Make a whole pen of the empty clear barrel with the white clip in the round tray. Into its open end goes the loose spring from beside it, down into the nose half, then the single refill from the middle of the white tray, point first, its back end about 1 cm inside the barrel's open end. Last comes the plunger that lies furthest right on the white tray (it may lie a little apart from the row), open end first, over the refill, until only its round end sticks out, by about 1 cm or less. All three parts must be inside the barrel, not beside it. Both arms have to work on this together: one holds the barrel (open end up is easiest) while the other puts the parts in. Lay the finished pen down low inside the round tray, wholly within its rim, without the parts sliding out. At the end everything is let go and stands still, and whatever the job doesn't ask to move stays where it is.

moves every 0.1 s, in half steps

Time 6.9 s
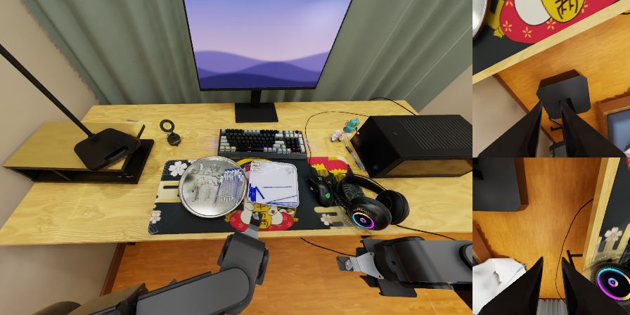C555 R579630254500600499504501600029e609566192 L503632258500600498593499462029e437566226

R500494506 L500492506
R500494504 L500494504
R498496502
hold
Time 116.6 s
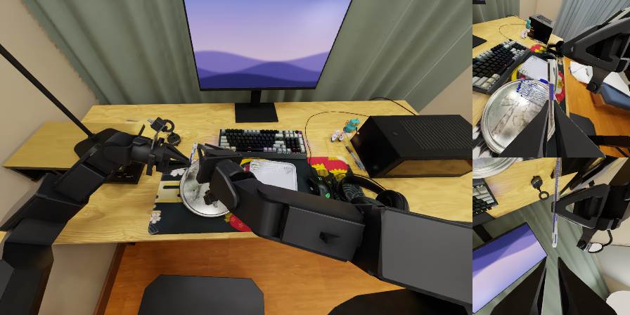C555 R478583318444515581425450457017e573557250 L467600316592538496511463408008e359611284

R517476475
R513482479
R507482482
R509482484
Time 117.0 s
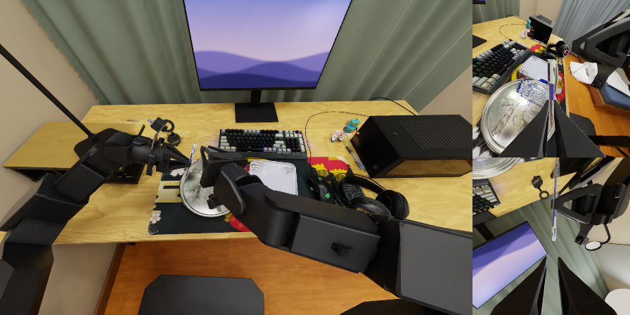C555 R480581315444515581425450457017e575557246 L467600316592538496511463408008e359611284

R509480484
R509482482
R507484486
R504486490
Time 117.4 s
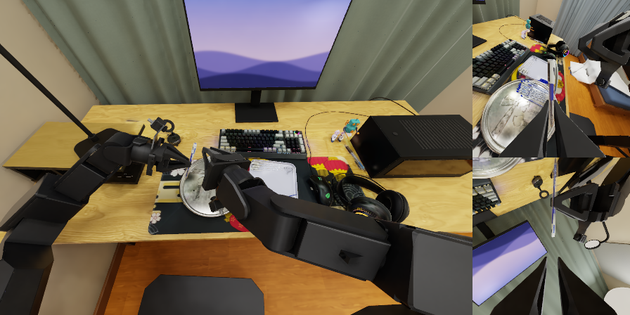C555 R481580313444515581425450457017e576557244 L467600316592538496511463408008e359611284

R502488494
R500488494
R500488494
R500488494
R502490496
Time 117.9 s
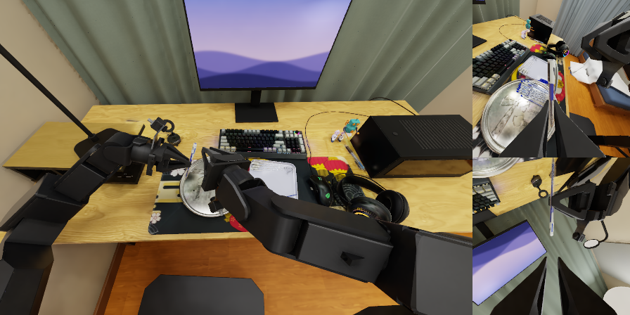C555 R481579313444514581425450457017e577557243 L467600316592538496511463408008e359611284

R502494500
hold
hold
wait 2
R521500479 L500502502496492506493
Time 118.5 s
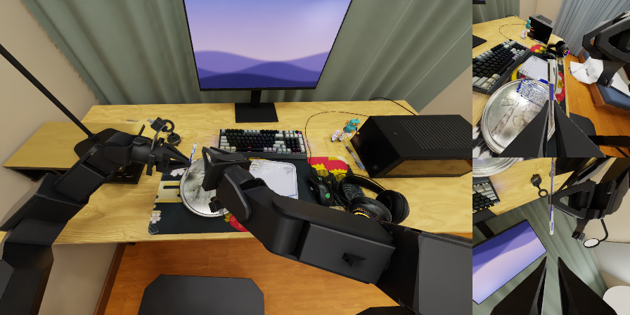C555 R482579312444514581425450457017e578557241 L467601317592538497513462409008e359610284

R542500458 L500504506491484514493
R554498448 L504504496493486516493
R554506454 L504502492495486518493
R554516458 L504510494493486518493
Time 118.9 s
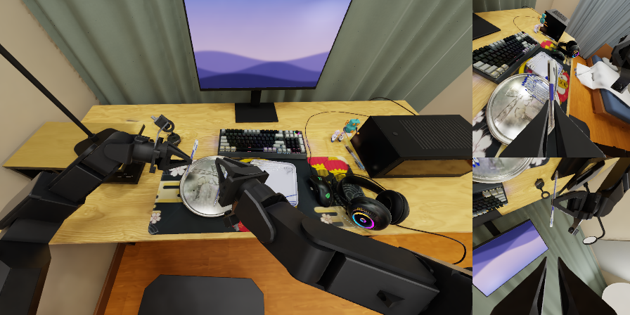C555 R491579304443514581425449457017e585562229 L467602319588547506529456415008e359607284

R559518465 L502514494495488518493
R563526473 L502514496495486518493
R561528475 L506514496493484520493
R563532479 L508514494495488518493
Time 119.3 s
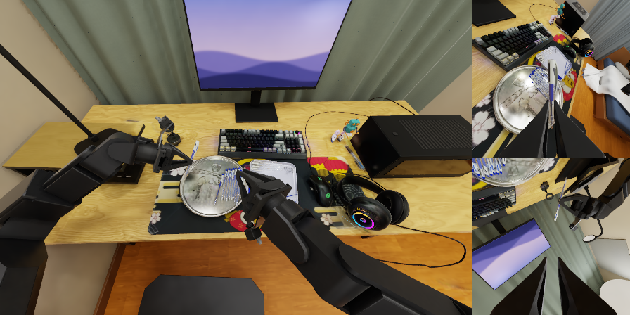C555 R503582298443513581426450456017e593573215 L466605321581558513545454423008e360602285

R565536485 L512516491495490518493
R564542489 L510524494493486520493
R564546493 L510522494495488518493
R570552499494506502500 L512520491495488518493
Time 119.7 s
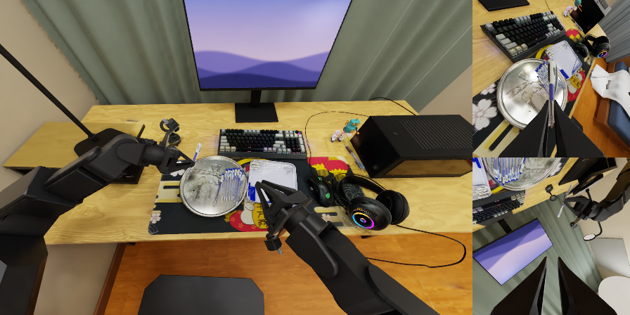C555 R513587294441512580426451454017e596583201 L466609322572567518559456433008e363598287

R574548505496506502500 L508526496493486520493
R576550507494508502500 L510524494495488518493e529482515
R553536512494508502500 L510530498493484522493e537482516
R525522511494506500500 L512538495489482525493
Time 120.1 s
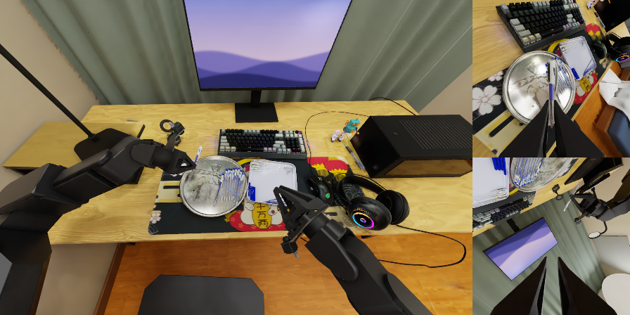C555 R524593293444512582426449456017e596590191 L466615323559578522574460446008e368595290

R506514508 L514542497489480527493
R502512506 L506542504489478527493
R502512506 L504546506489476529493
R502512506 L503546512489474529493
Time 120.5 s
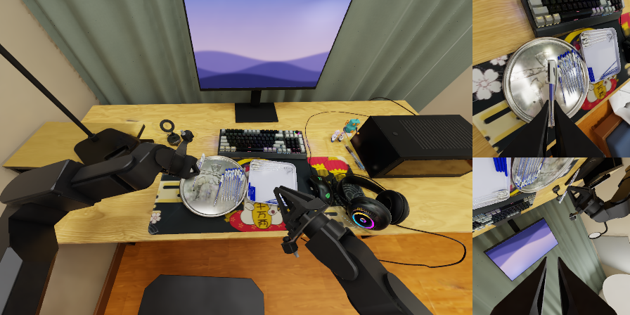C555 R524593293444512582426449456017e596590191 L467624322540589523588470462008e378590293

R502510506 L505546512489476529493
R502506506 L503544514489474529493
R502504504 L501546512489474529493
L501544512491474528493
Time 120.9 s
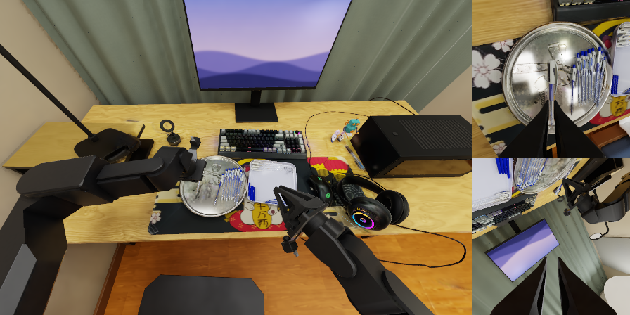C555 R524594294444513582425449457017e596589192 L468634323519596519597485481008e391586296

L499548512489474531493
L497550512487474531493
L496544510481484521493
L496540508472492509493
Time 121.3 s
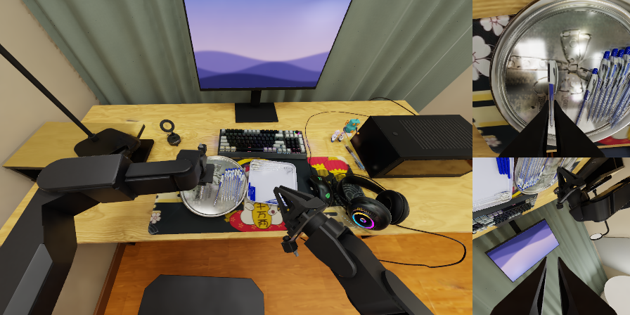C555 R524594294444514582425449457017e596589192 L469643322502600508600499492008e402583297

L491526514484494505493e514484497
L491522514496494504493e510484498
L493504512504498506493
L498504504
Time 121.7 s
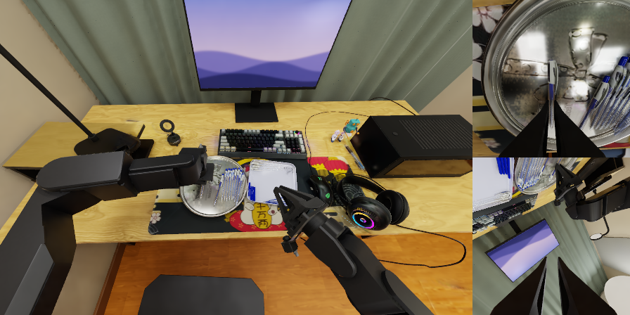C555 R524594294444514582425449457017e596589192 L468646324501600502600499495008e403582297

L496504504502500502514
L496504504502500502513
L496504502500498502511
L496504500
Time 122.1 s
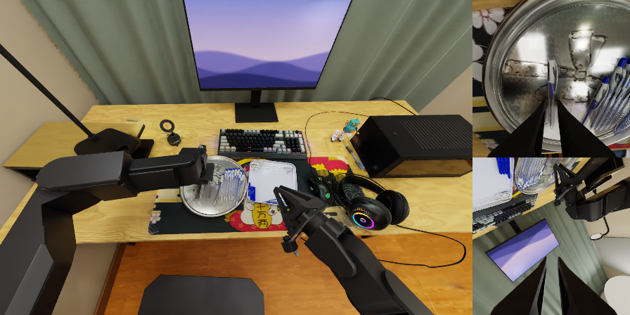C555 R524594294444514582425449457017e596589192 L468647324501600503600499495019e403582297

L498502502
hold
hold
L500492500
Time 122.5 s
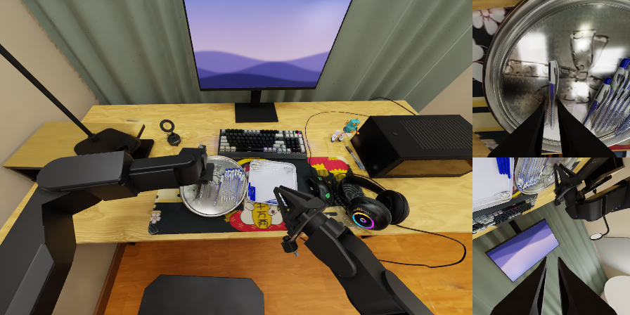C555 R524594294444514582425449457017e596589192 L468647324501600503600499495019e404582297

L500484500
L500460502
L500442502
L502444506e503444488
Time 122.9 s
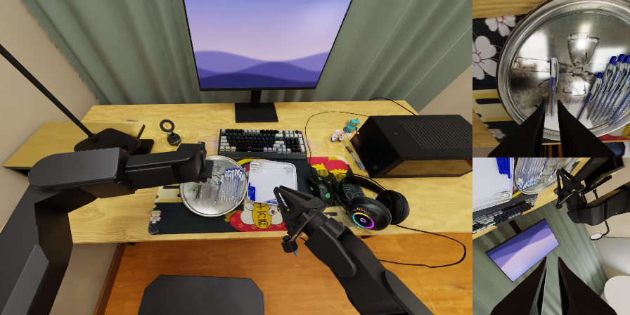C555 R524594294444514582425449457017e596589192 L467641323501600502600500495019e404577296

L502454504e503452488
L498462506
L500464506
L500470504
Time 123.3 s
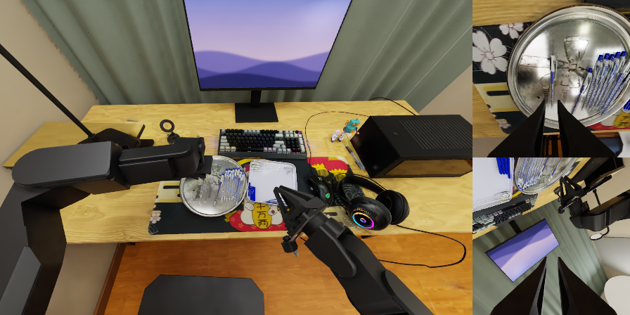C555 R524594294444514582425449457017e596589192 L467635324500600502600500495019e404571294

L500474504
L500476502
L502476502
L502476502
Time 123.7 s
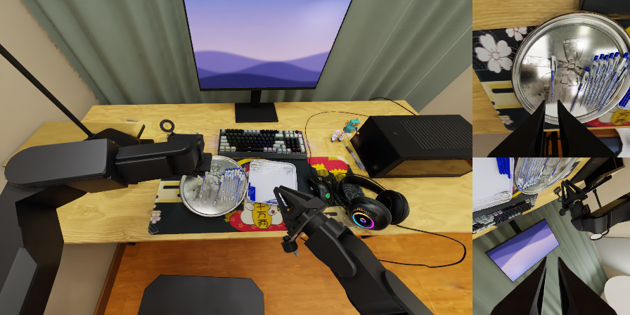C555 R524594294444514582425449457017e596589192 L467632324500600503600500495019e404569293

L502476502
L502482500
L502488500
L502494500
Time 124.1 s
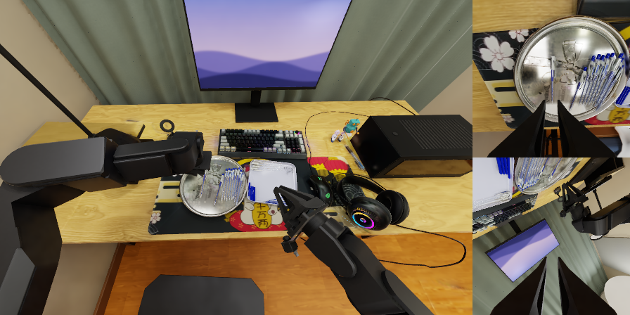C555 R524594294444514582425449457017e596589192 L467630324500600503600500495019e404567293

L502494500
L502494500
L500494500
L500494500
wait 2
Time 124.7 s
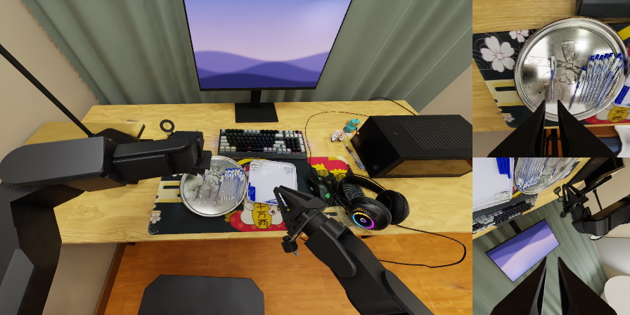C555 R524594294444514582425449457017e596589192 L467630324500600504600500495019e404567293

hold
hold
hold
hold
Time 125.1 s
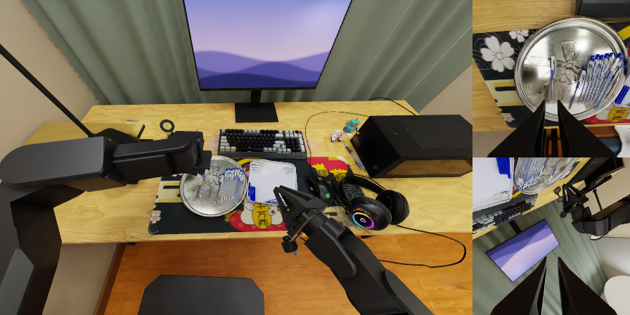C555 R524594294444514582425449457017e596589192 L467630324500600503600500495019e404567293

hold
hold
hold
hold
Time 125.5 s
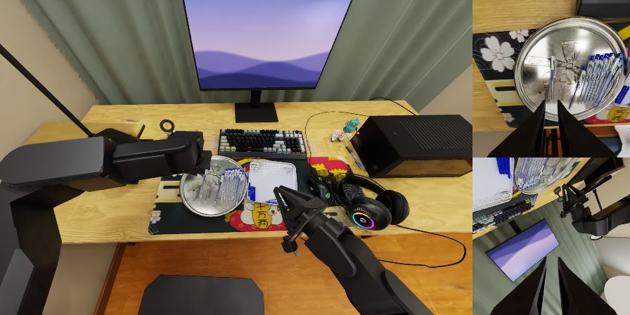C555 R524594294444514582425449457017e596589192 L467629324500600503600500495019e404567293

hold
hold
hold
hold
